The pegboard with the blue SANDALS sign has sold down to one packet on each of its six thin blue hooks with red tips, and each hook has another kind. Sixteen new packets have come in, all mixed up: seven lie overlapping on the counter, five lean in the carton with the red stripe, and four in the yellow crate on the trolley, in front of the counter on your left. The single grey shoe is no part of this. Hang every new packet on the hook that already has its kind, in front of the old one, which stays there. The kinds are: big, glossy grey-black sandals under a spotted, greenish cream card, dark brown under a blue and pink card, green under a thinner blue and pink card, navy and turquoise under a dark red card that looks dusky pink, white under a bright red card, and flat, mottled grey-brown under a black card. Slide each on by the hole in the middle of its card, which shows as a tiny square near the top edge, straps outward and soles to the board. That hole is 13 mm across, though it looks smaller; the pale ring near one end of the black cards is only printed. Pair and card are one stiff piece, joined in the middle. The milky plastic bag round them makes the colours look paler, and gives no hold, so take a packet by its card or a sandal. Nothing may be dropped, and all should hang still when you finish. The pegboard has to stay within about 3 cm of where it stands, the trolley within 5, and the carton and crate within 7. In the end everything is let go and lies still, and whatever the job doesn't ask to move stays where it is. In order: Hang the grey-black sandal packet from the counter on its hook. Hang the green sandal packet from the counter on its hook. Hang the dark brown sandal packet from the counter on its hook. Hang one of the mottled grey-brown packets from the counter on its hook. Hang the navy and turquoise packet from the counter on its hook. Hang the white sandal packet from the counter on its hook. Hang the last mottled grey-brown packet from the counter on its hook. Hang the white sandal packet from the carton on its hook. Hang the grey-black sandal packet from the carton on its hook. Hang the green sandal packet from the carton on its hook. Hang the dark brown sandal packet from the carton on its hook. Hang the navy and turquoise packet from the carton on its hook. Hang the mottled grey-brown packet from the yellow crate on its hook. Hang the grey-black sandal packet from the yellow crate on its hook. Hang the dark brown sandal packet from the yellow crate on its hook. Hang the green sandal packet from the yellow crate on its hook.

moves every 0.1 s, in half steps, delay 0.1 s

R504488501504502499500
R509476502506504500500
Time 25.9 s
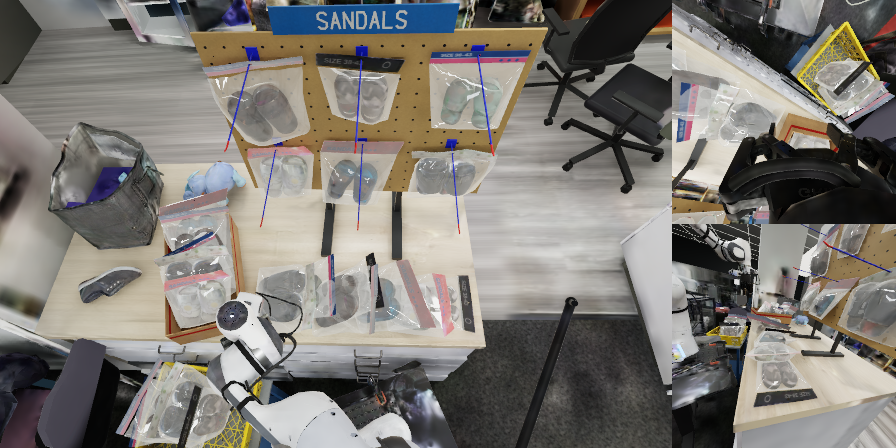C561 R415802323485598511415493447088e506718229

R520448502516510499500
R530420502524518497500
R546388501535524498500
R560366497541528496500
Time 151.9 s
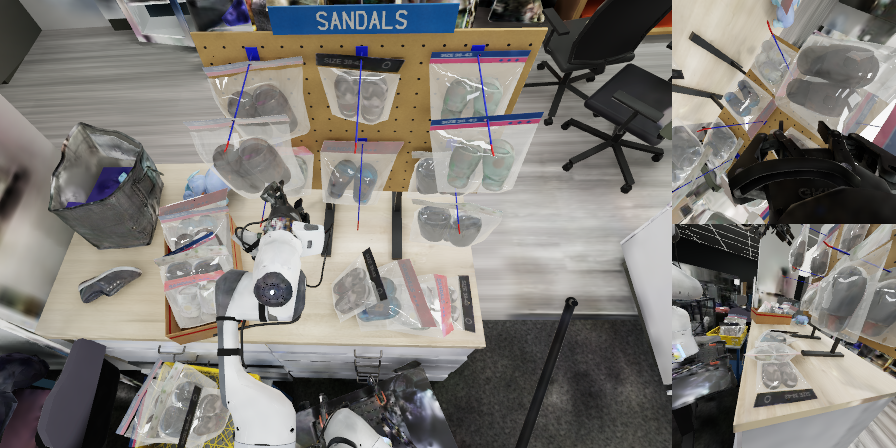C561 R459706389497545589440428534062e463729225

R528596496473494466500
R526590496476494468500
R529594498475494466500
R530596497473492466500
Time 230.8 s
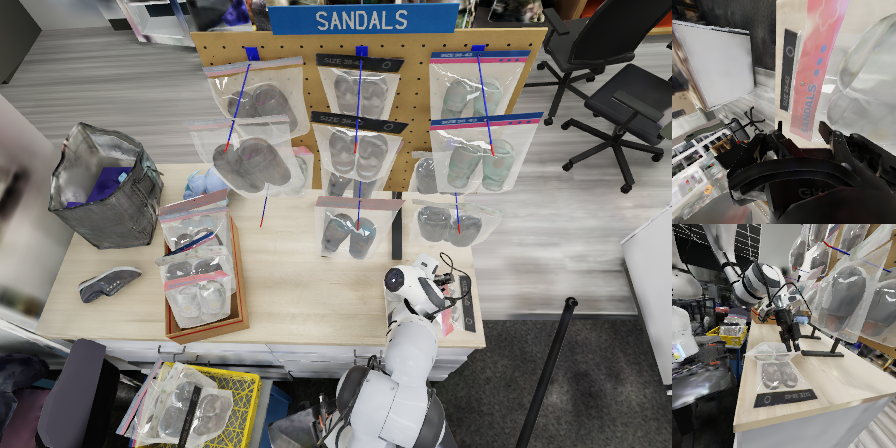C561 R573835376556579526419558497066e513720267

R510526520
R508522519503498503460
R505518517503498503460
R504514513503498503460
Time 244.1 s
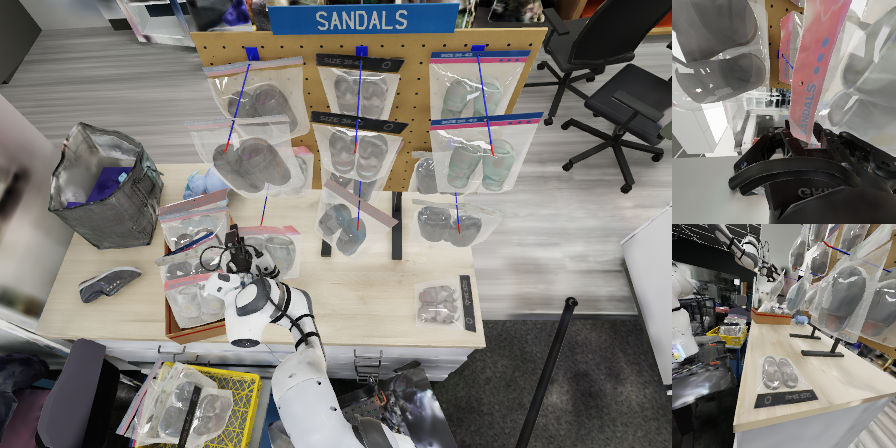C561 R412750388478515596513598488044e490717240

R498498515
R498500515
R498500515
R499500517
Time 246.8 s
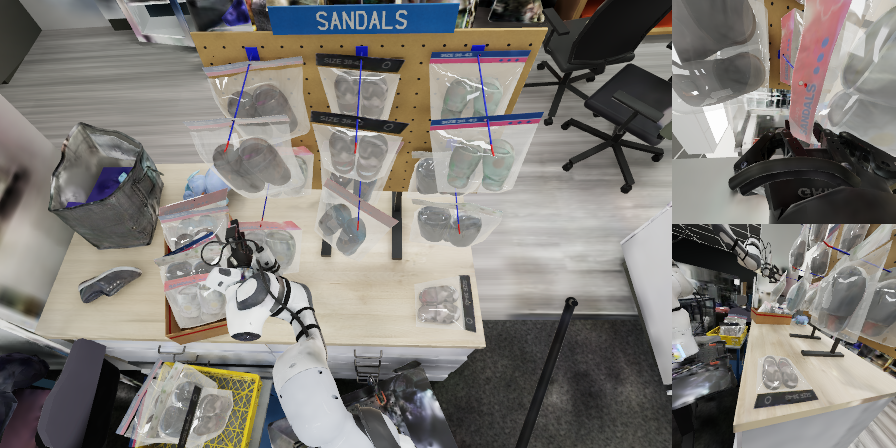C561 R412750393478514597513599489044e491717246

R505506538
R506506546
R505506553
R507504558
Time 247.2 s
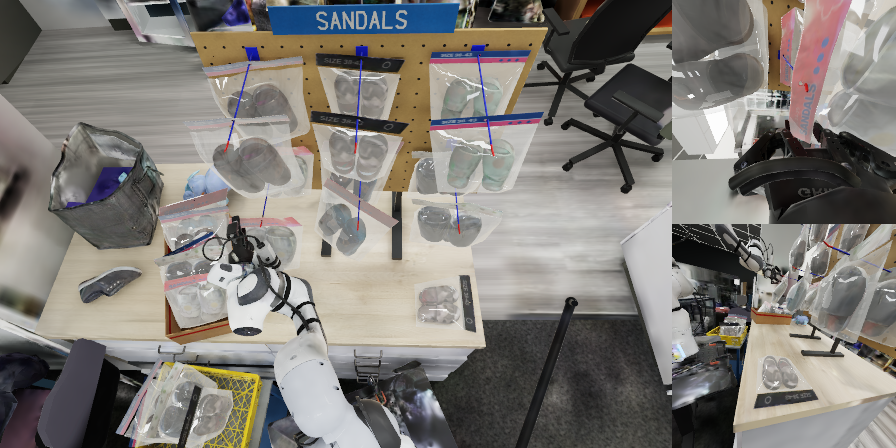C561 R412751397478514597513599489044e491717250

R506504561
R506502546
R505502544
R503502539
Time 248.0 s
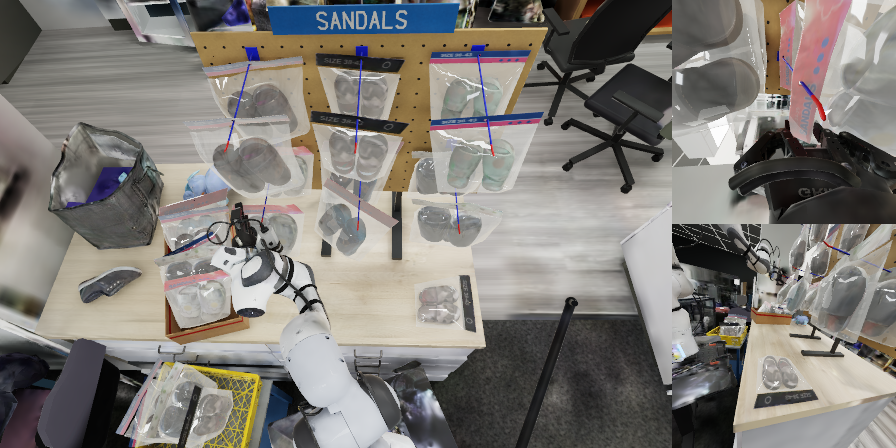C561 R413751408478514597510599488044e492718260

R507502525500500494490
R507502523500500494490
R506504521500500494490
R506504519498500494490
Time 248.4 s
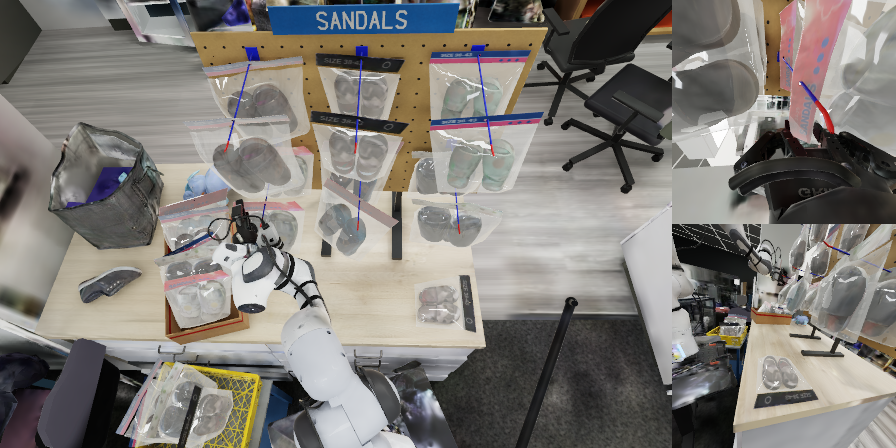C561 R413751410478513597510599488044e492718263

R507504515498498494524
R505502511498498494524
R507502508500498494524
R506506505498498492517
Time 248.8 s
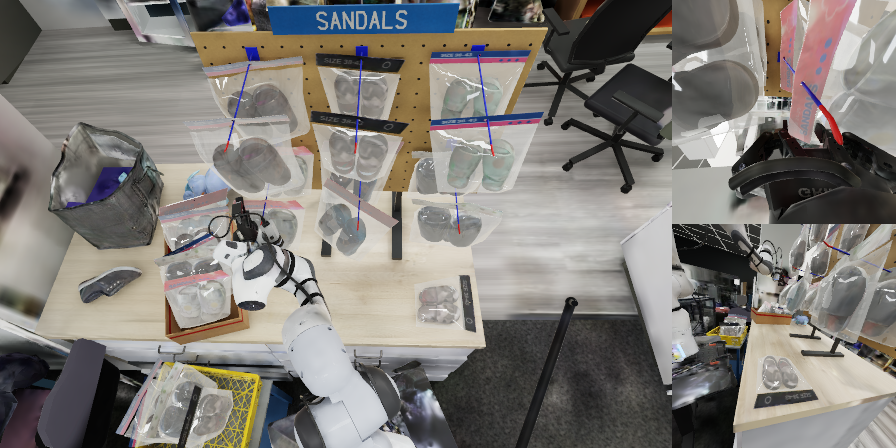C561 R413751412478513597510599489054e492719264

R505512503498500492509
R507514502496500495500
R505514503
R504512501
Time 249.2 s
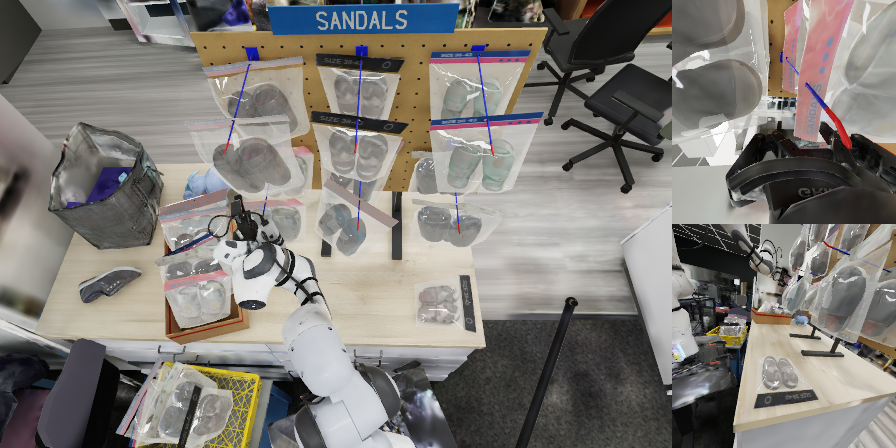C561 R413750413478513597512599490068e492719265

R502510499
R499506496
R499502496
R499500496
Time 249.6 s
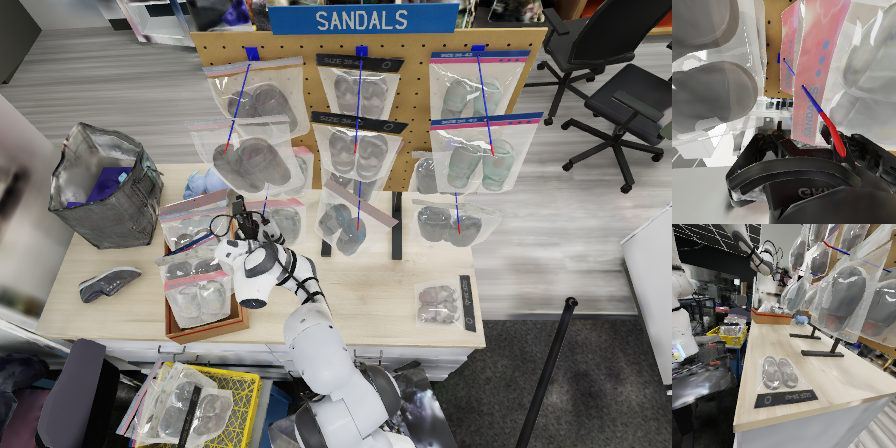C561 R414752413478514597513598488068e492719265

hold
hold
hold
hold
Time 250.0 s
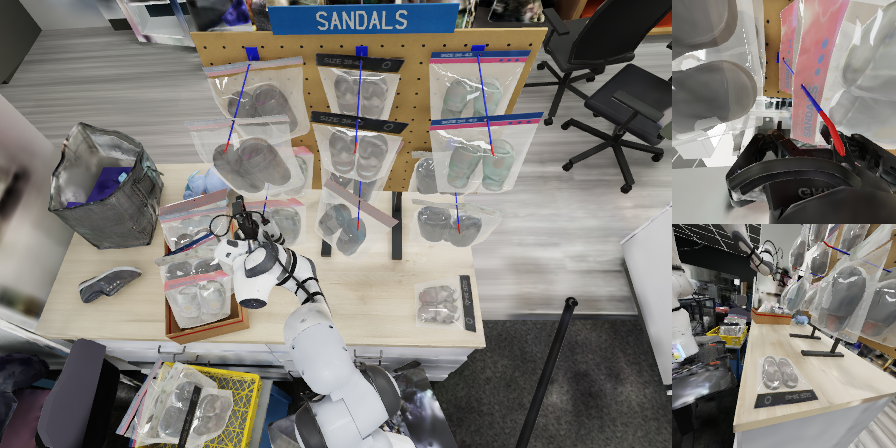C561 R414752413478515596513598488068e492719265

hold
hold
hold
hold
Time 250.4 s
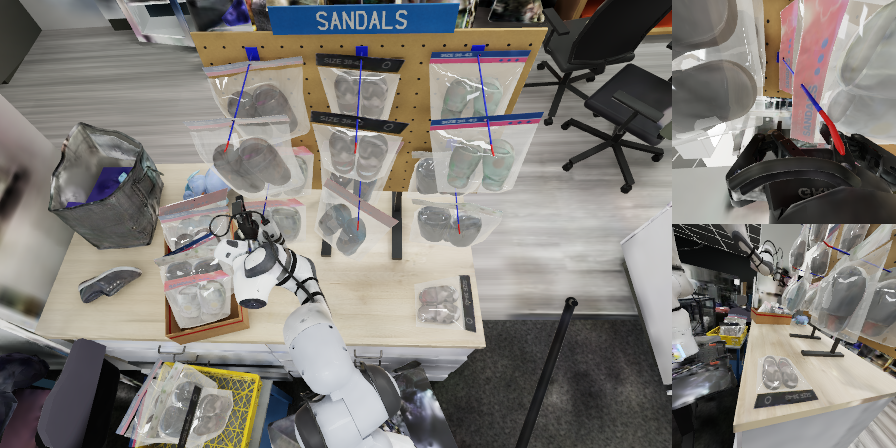C561 R413752413478515596513598488068e492719265

hold
hold
hold
hold
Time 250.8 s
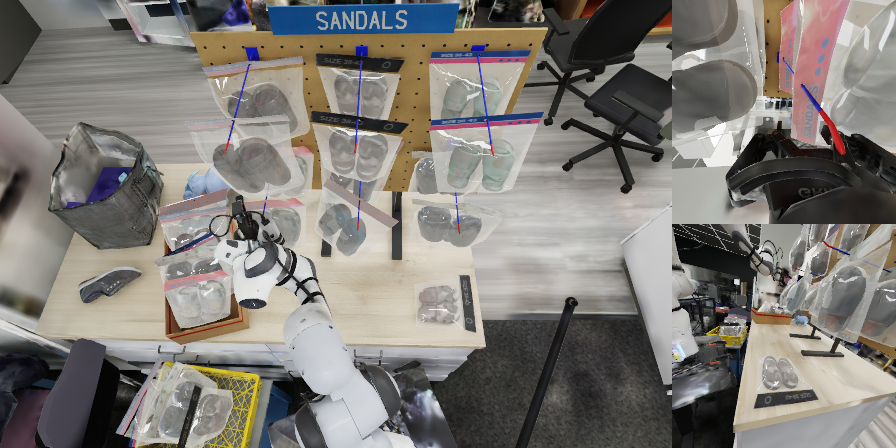C561 R413752413478515596513598488068e492719265

hold
hold
hold
hold
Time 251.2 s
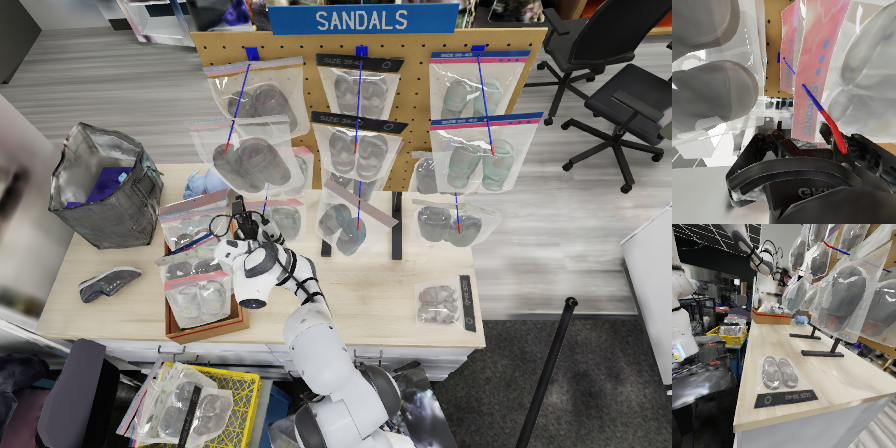C561 R413751413478514597513598488068e492719265

hold
hold
hold
hold
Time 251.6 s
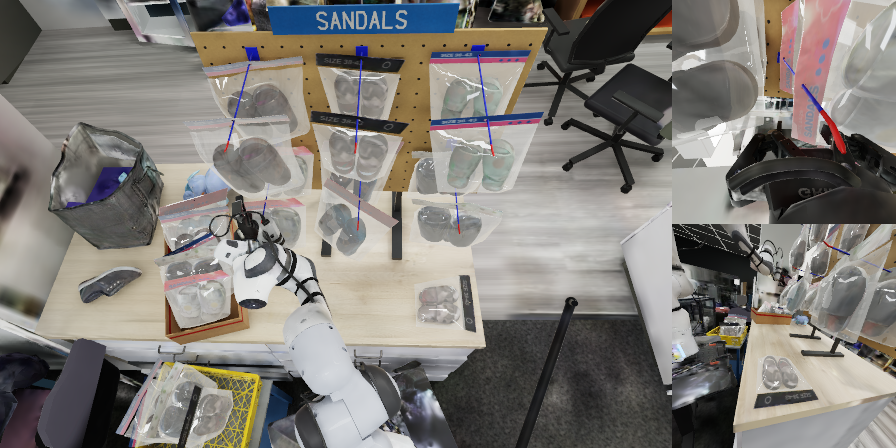C561 R413752413478515597513598488067e492719265

hold
hold
hold
hold
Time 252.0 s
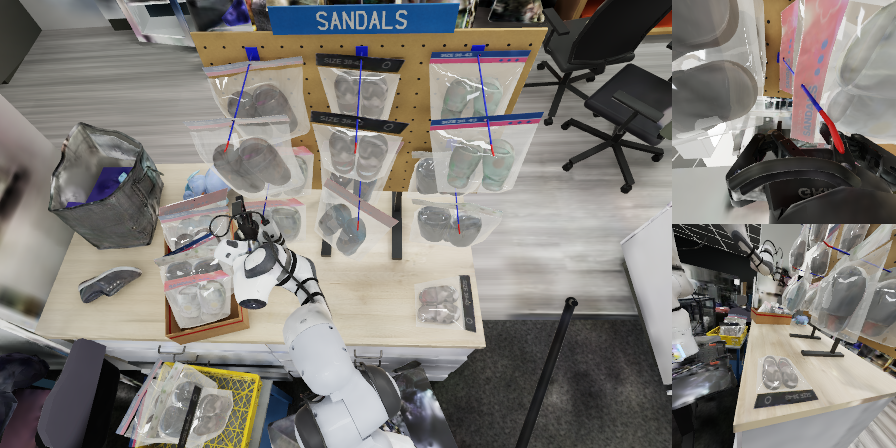C561 R414752413478515597513598488067e492719265

hold
hold
hold
hold
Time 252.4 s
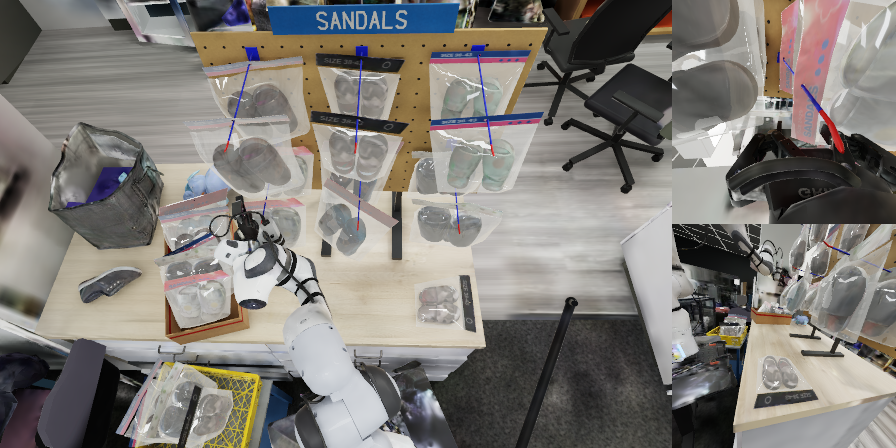C561 R414752413478515597513598488067e492719265

hold
hold
hold
hold
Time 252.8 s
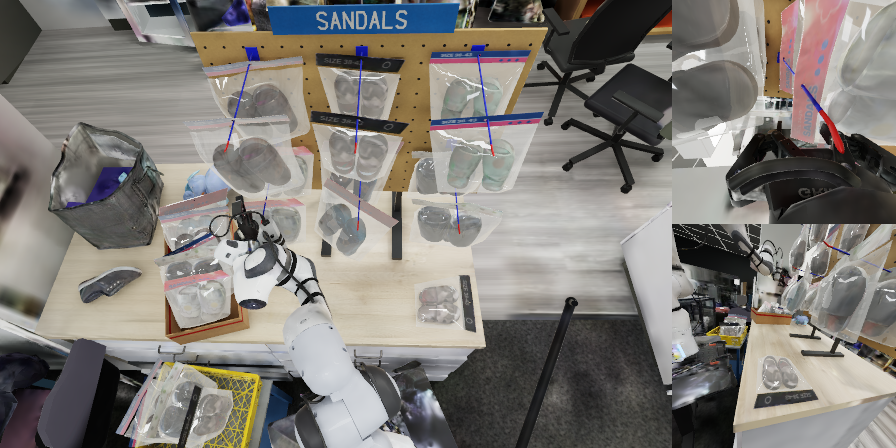C561 R414752413478515597513598488067e492719265

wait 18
R500500492
R497500484
R496500459
R494498437
R495500414
R498500396
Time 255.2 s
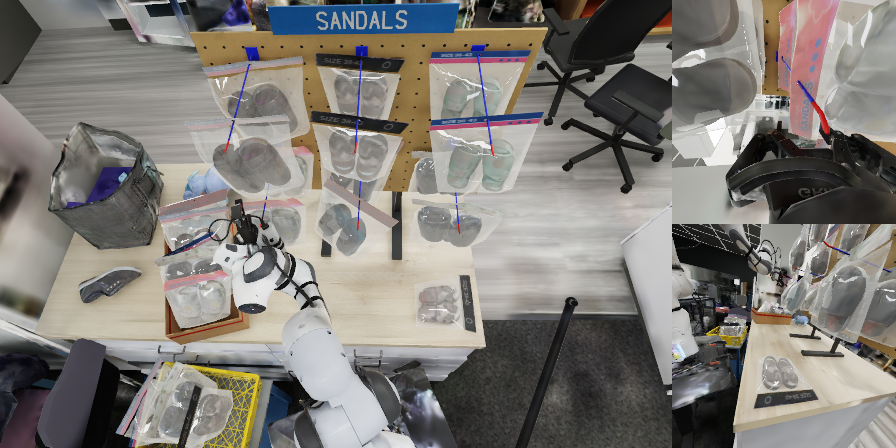C561 R413752408478515596513598488067e492718261

R502502401
R516518406496510501500
R528534412494516502500
R527536431494514500500
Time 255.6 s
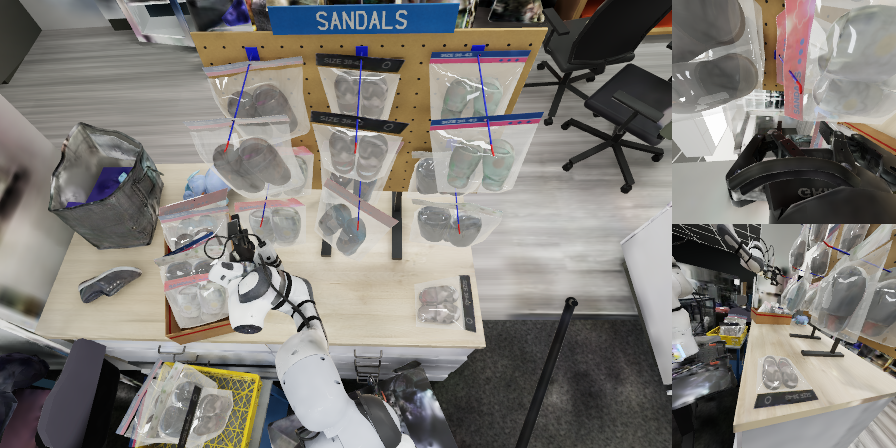C561 R413753396479516597511598486067e491717249

R537550449491518498495
R543562464489522499495
R549570475487524500500
R552576478485524500500
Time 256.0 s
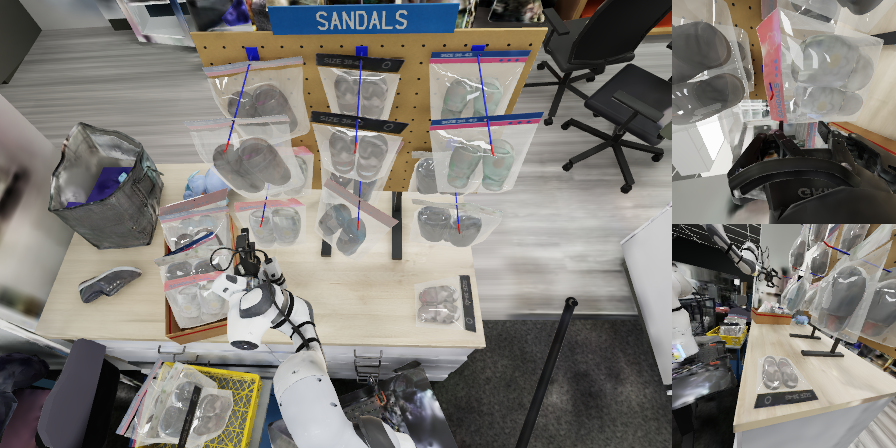C561 R419761389489520597505598480062e491717240

R552576480484524503500
R554574479482524503500
R539554484487518500500
R541550484485516500500
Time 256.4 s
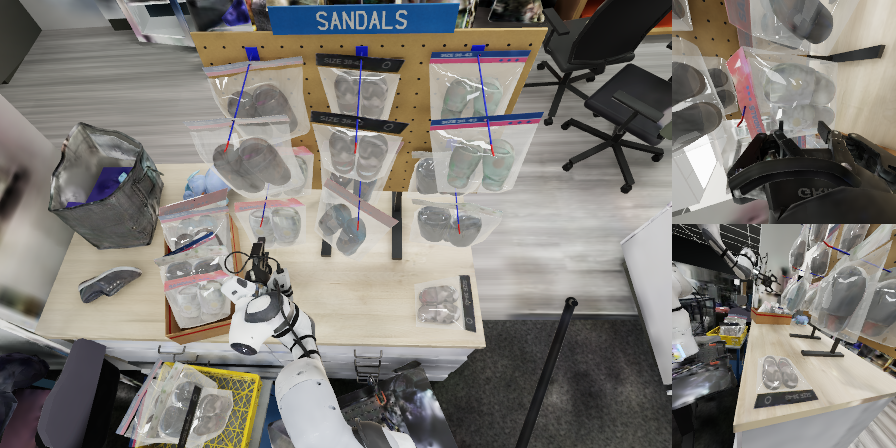C561 R428773386501529596497596471062e491717238

R545550484484516503500
R554558484480518504500
R542544487486514502500
R547546488484514503500
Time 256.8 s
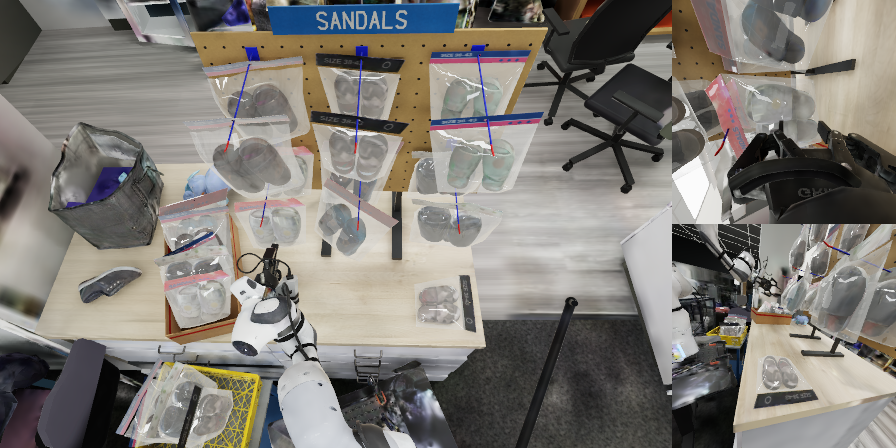C561 R437782384510537592489593464062e491717237

R548548488483514505500
R559554487479516506500
R543540491484512503500
R545540491485510505500
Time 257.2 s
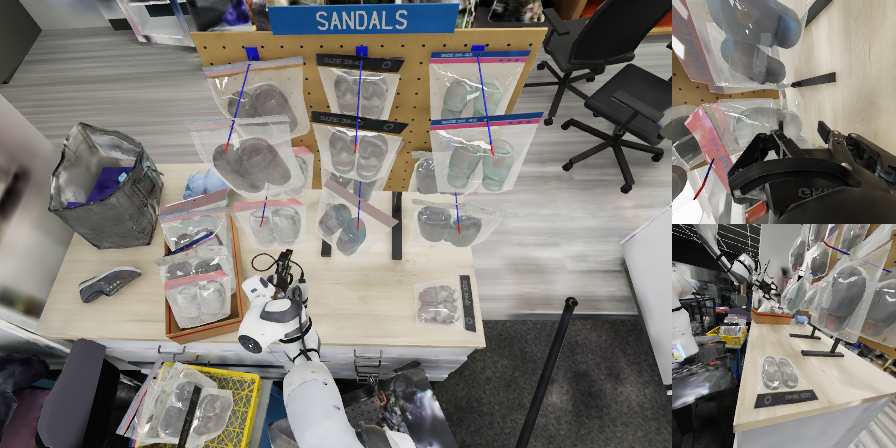C561 R446790383517545587480589458062e492717237

R548544492483512505500
R557552493480514508500
R543540496483510505500
R544540499483510505500
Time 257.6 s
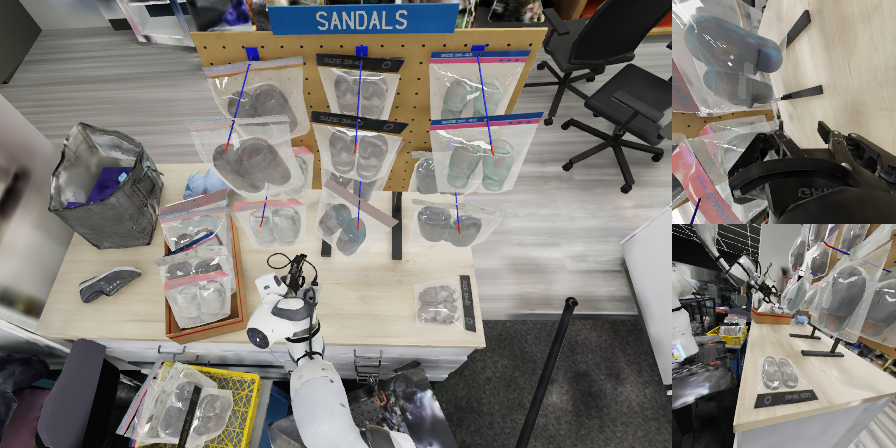C561 R455798382523553581471584453062e493717237

R545544503483510507500
R556554506480514510500
R542546508483510507500
R546548513484510509500
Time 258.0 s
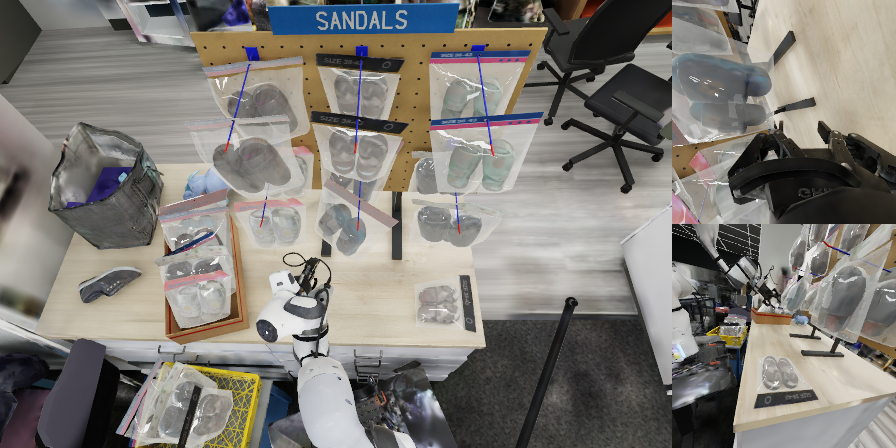C561 R465804380528560575462578451062e494717239

R549548517484512509500
R560552518483514511500
R545542518486510510500
R548542519486510510500
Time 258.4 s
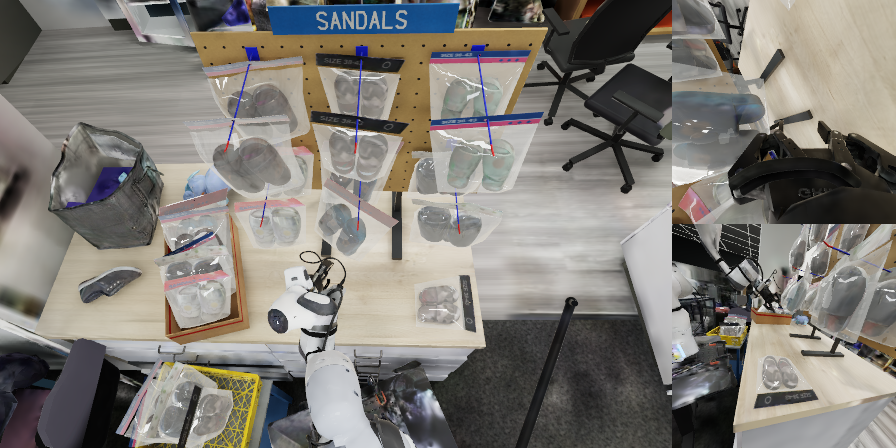C561 R475811381532567567452572451062e495716242

R550542520487512512500
R559546522486514515500
R546536522489508512500
R551534524489508514500
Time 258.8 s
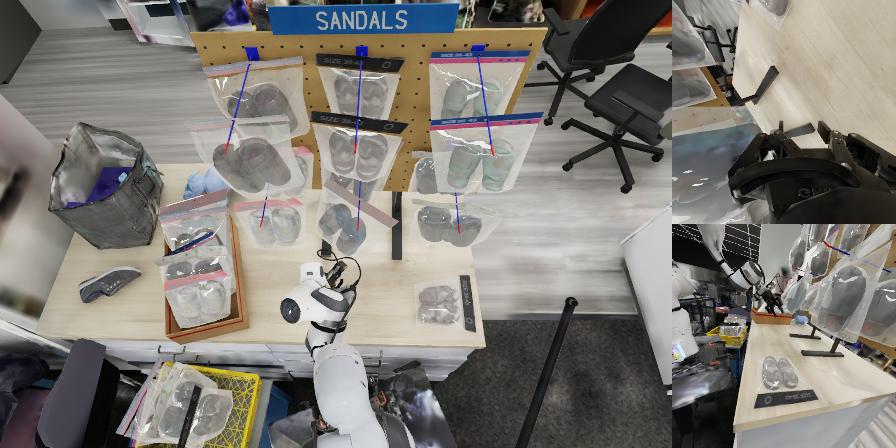C561 R485817381535572560442566453062e496716246

R556532525490510516500
R566534526491514517500
R550526527491510513500
R554524528493510512500
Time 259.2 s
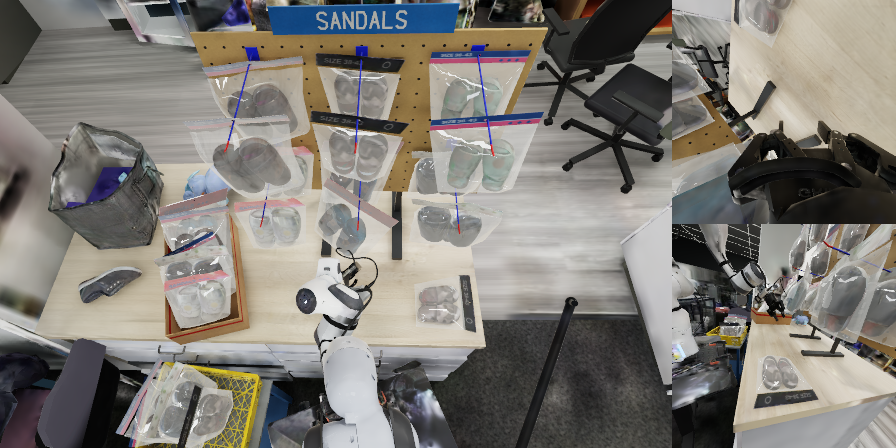C561 R496822381535577553432560458062e498716249

R559520528494510514500
R572518531494512516500
R557514531496508514500
R562512532496508514500
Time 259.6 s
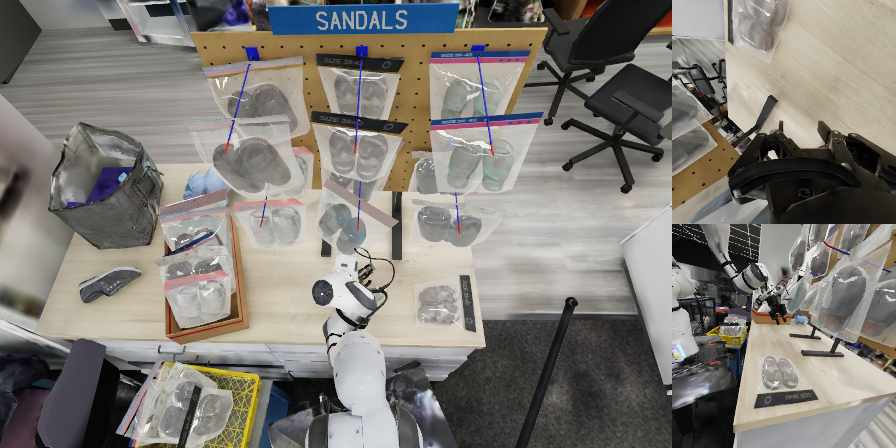C561 R507826381535582546423553464062e500716252

R565510529496508514500
R576510529494510516500
R563506529497506511500
R567506528497506511500
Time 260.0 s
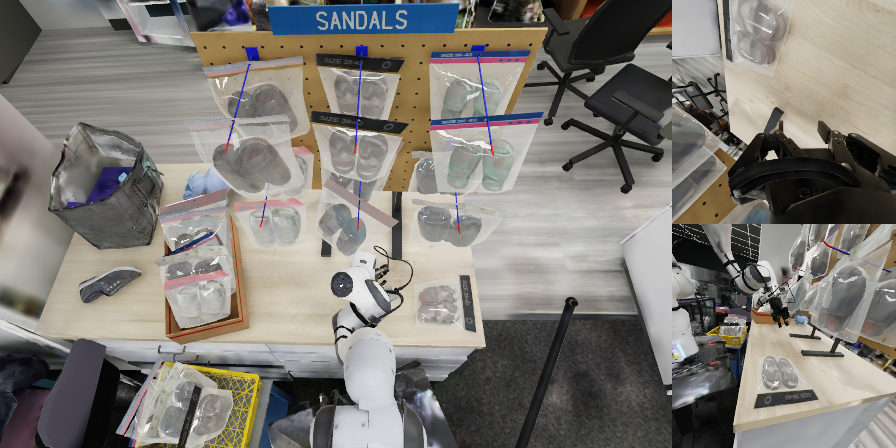C561 R518828381533585541416546472062e502716254

R571506527497506511500
R581506526498508513500
R567502528499504511500
R573502526499504511500
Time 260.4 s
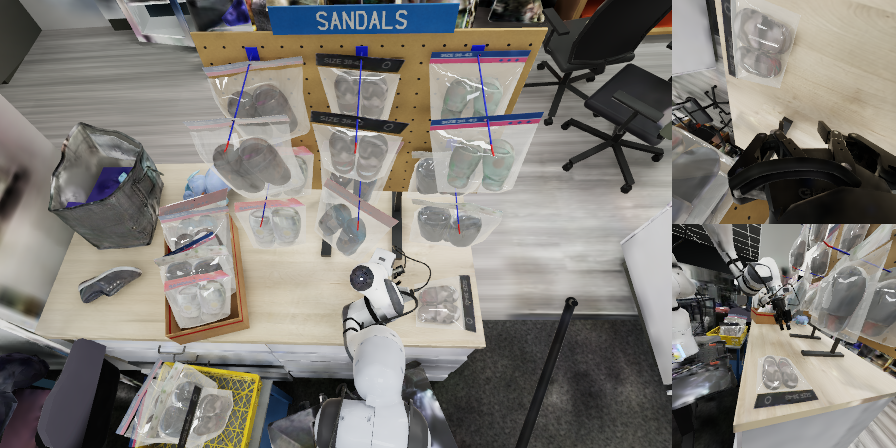C561 R529829380530588536410539479062e504717256

R576504525499504511500
R587504524500506513500
R573504526500502508500
R577506527500502508500
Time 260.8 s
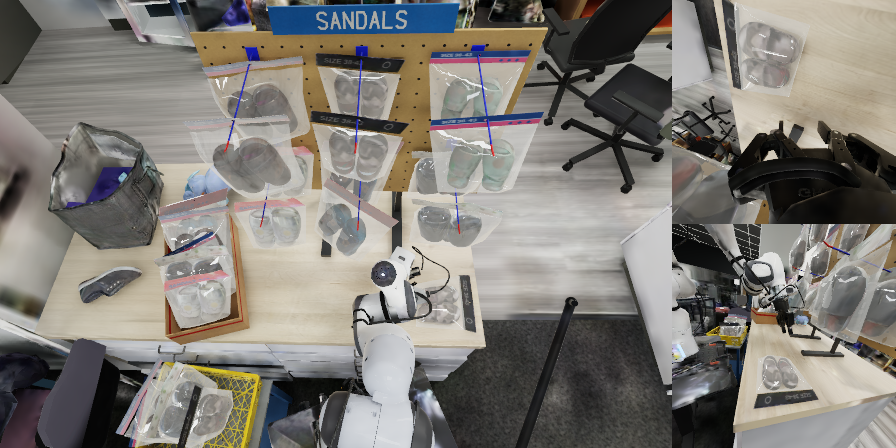C561 R540829379526591533406532486062e506717257

R580508528500502508500
R592510527499502511500
R577508527500500506500
R581512526500500506500
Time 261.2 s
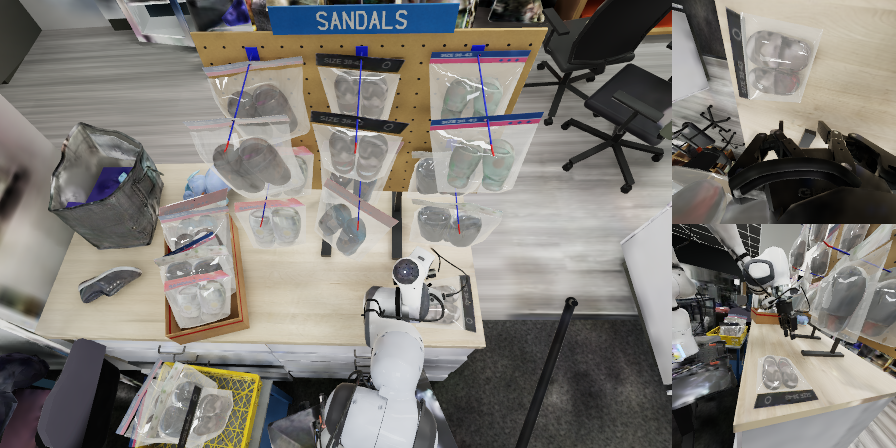C561 R551831379521593531404525492062e508718260

R583516525500500508500
R593520524501502510500
R579516526
R583520527501498504500
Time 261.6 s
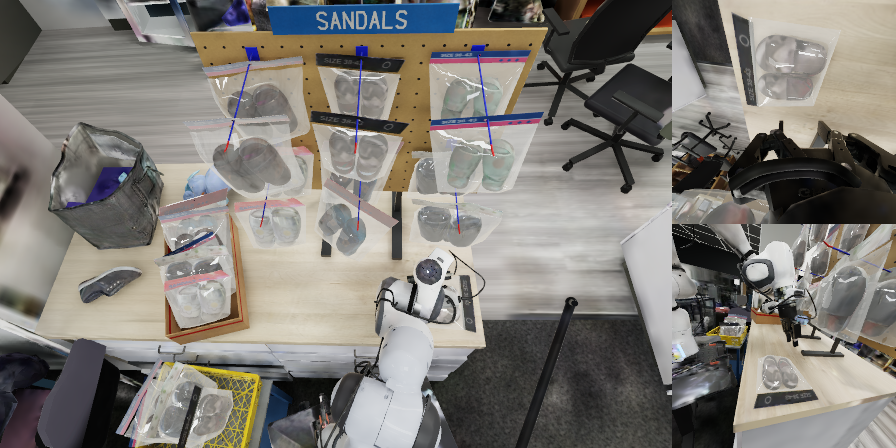C561 R562833378517594530402518497062e511719264

R583526527502498506500
R592532527502500508500
R579526526
R581532528501496504500
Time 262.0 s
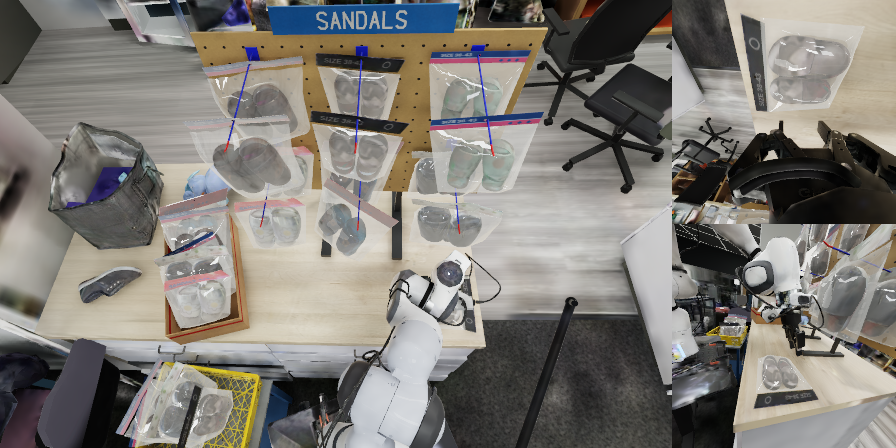C561 R573836378513594531401513502062e514720269

R582536530502496506500
R586540529504496507500
R575536528504494505500
R567536530504494505500
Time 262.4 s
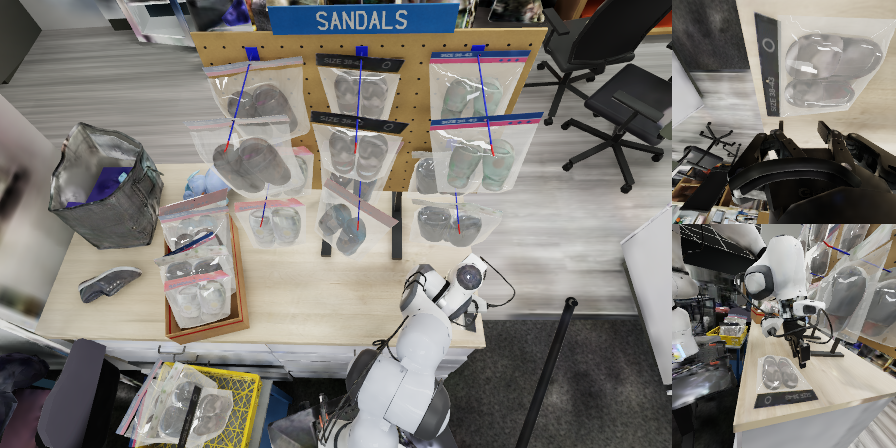C561 R584840378510594532401509506062e518723275

R554534534504492505500
R548530534504492505500
R543526533505492503500
R538524530504492501500
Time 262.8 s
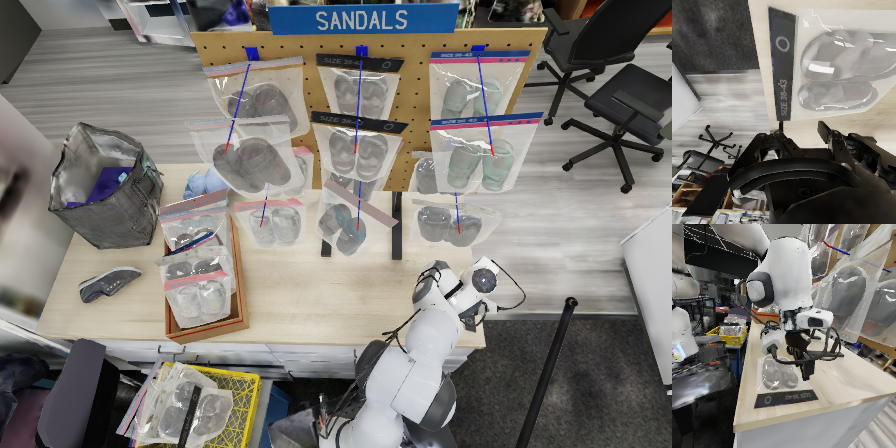C561 R591845378507594534400505507062e522726279

R531520528504492501500
R527516527502492501500
R525516526502492501500
R525514526504490501500
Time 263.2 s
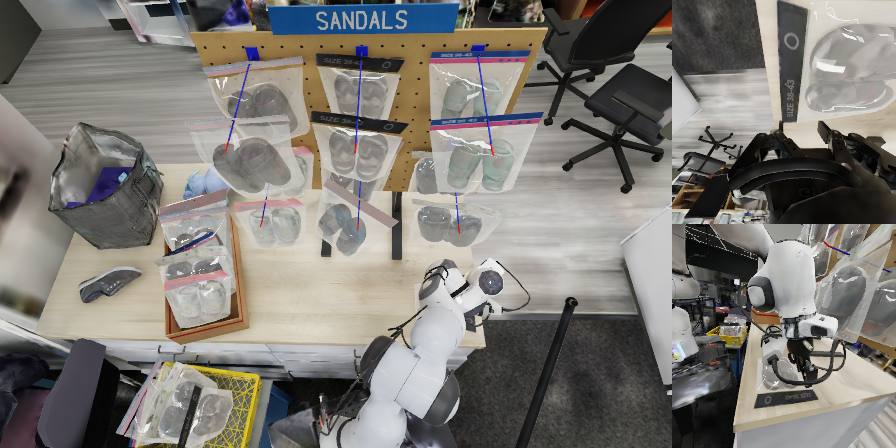C561 R595847379506594535400503508062e524728282

R525516526504490501500
R522516525504490499500
R518512524502492499500
R513510523501492498500
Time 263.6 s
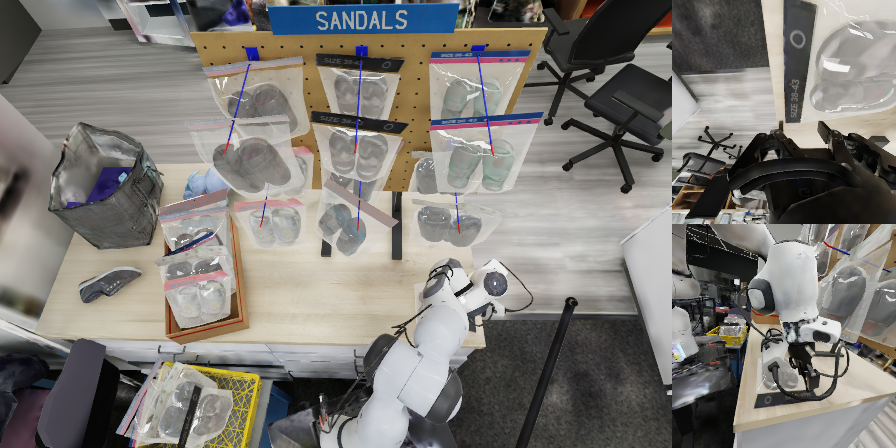C561 R598848379505593536400502509062e526729283

R509506524501490498500
R507506523501490498500
R507506523501490498500
R506506521502490499500
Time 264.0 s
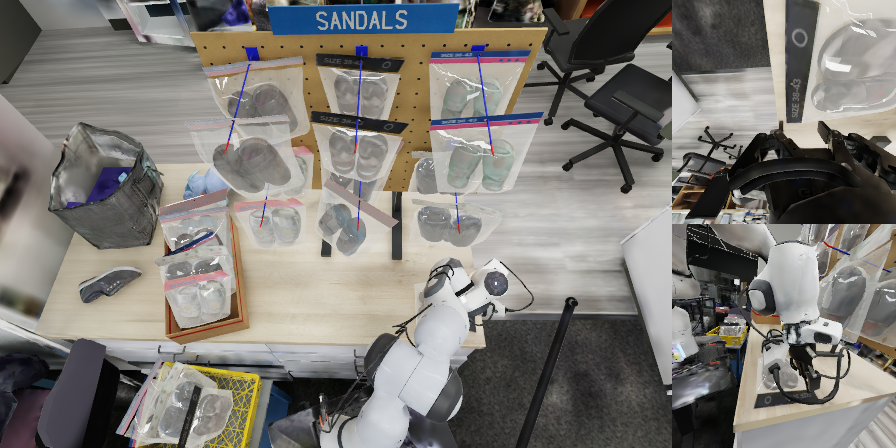C561 R598848380505593536400502508062e527730283

R508506519502492499500
R508506512
R506504507
hold
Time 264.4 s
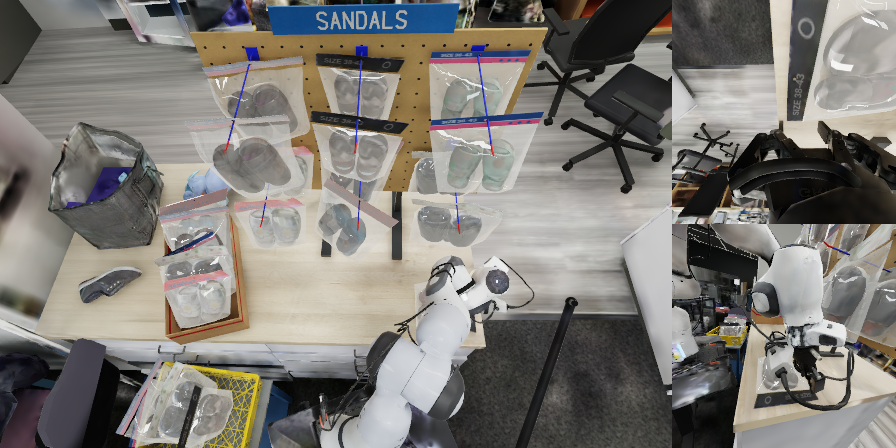C561 R599849382504593536400503505062e528731284

hold
R498496499
R497496497
R497498497
R497498497
R497498497
R497498497
R497498497
R497498497
R498504499496502499500
R497512503490502501500
R498530509480502502500
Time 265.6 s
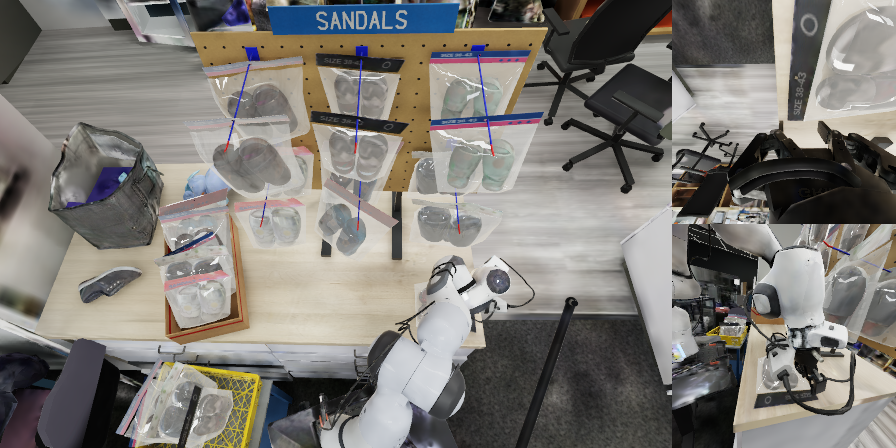C561 R599850383503593536400502504062e528732285

R503544518471504502500
R512542519475504499500
R518548524476504497500
R521550521480504496500
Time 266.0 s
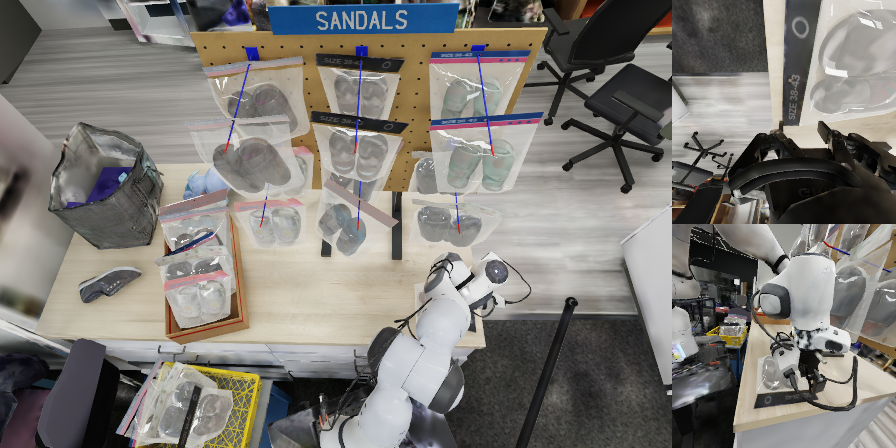C561 R597853383500596528400499503062e529734288

R522548518482506495500
R521538515484506496500
R520532513488504495500
R520528511490504495500
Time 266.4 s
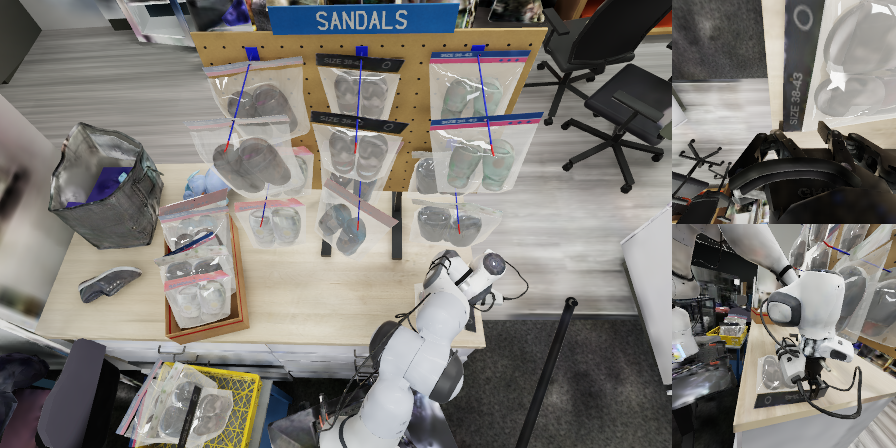C561 R597859385499598522400499504062e530738293

R517526507492504494500
R516528506492504494500
R514526506492504494500
R515526508494504493500
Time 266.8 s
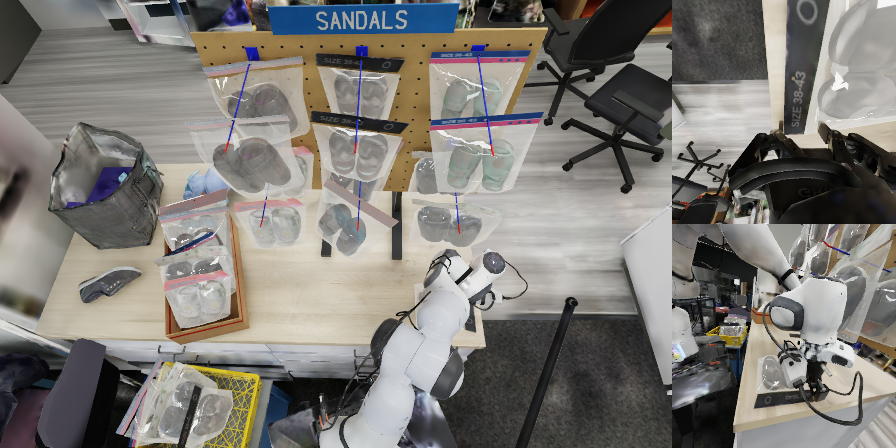C561 R597861386499598521400498504062e531740295

R515520508494504493460
R514516506494504493460
R514512506496504493460
R514510504496504493460
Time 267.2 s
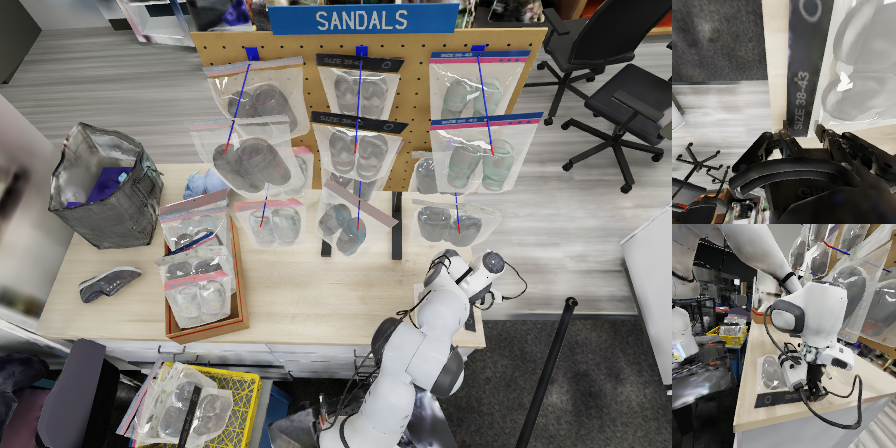C561 R598863386499598520400498504046e531741296

R511512503494504493460
R511512503494504493460
R511512503496502493460
R511512503
